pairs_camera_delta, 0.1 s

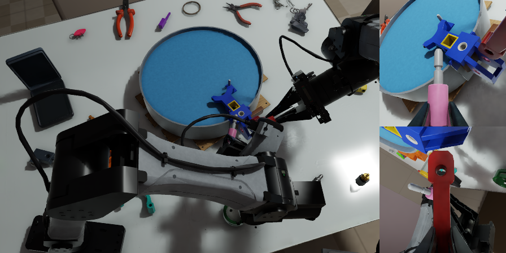R 165 -18 666, -81 49 32, 54 84 9, 13. L 83 30 681, -11 -53 84, 87 35 34, 15. Camera 737, -7 -47 -88

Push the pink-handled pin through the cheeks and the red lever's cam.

R: position x=-4 y=+6 z=+1 rotation rx=-2.0 ry=-1.0 rz=+1.3 grip=-13 | L: position x=+6 y=-2 z=-8 rotation rx=+2.2 ry=+0.4 rz=+0.7 grip=-15
